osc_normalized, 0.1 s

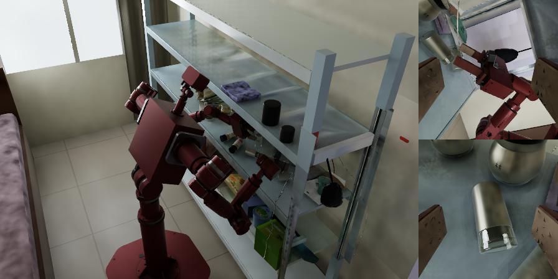R 638 -235 68, 72 37 -59, 46 -89 0, 63. L 605 -41 148, 24 -97 -3, -31 -11 95, 63. Base. Camera -419 -1362 1245, 41 72 -56, 87 -49 0

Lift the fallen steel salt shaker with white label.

[0.044, -0.002, -0.070, -0.038, 0.056, 0.129, -0.72, 0.000, 0.000, 0.000, 0.000, 0.000, 0.000, -0.68, 0.000, 0.000, 0.000]
